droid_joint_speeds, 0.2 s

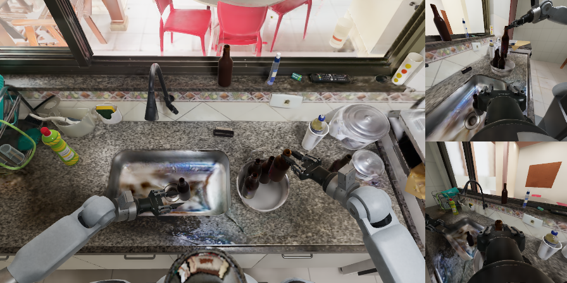R joints -133 16 110 127 85 -35 -18, 446 -272 346, 75 54 -38, 58 -82 0, 27. L joints 139 -6 -83 -131 -62 15 28, 350 103 173, 34 -80 -49, -92 -39 0, 40. Camera 0 -4 1151, 52 -2 -85, -1 -100 1

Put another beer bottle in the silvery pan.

[-0.49, -0.07, 0.27, 0.07, 0.07, 0.24, 0.12, 1.00, 0.00, 0.00, 0.00, 0.00, 0.00, 0.00, 0.00, 0.60]
